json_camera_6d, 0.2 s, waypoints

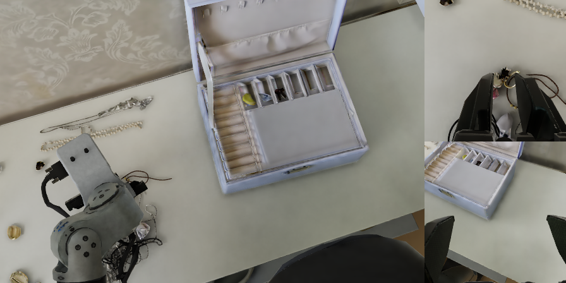R 313 12 592, -57 -38 72, 74 -62 26, 82. L -164 64 741, -28 -13 95, 83 -53 18, 19. Camera 769, 0 -31 -95
{"right": {"position": [0.313, 0.012, 0.592], "rotation": [-0.349, -0.684, -0.640, 0.741, -0.620, 0.259], "gripper": 0.082}, "left": {"position": [-0.164, 0.064, 0.741], "rotation": [-0.476, -0.841, -0.257, 0.832, -0.525, 0.177], "gripper": 0.019}}

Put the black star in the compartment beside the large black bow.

{"right": {"position": [0.313, 0.012, 0.592], "rotation": [-0.349, -0.684, -0.640, 0.741, -0.620, 0.258], "gripper": 0.082}, "left": {"position": [-0.171, 0.054, 0.760], "rotation": [-0.513, -0.820, -0.255, 0.805, -0.562, 0.191], "gripper": 0.018}}
